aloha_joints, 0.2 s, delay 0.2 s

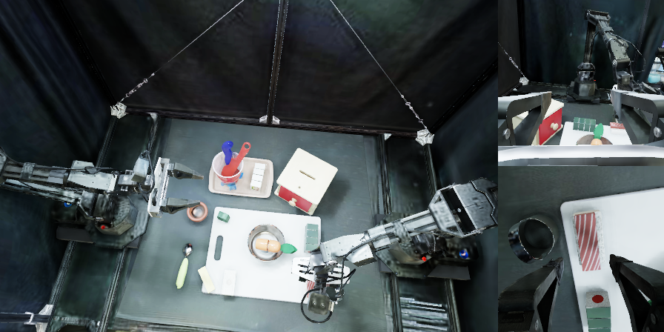R joints 19 3 30 13 56 -71, -142 -170 75, -18 -5 -98, 11 99 -7, 48. L joints 2 -55 68 0 -16 -4, 16 171 305, 4 -100 2, -100 -4 8, 63. Camera -274 25 1056, 44 3 -90, 10 -100 1
[0.044, -0.966, 1.192, -0.007, -0.280, -0.068, 1.00, 0.331, 0.049, 0.521, 0.230, 0.980, -1.244, 0.76]

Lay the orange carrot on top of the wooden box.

[0.044, -0.966, 1.192, -0.007, -0.280, -0.068, 1.00, 0.264, 0.039, 0.356, 0.207, 1.180, -0.932, 0.79]
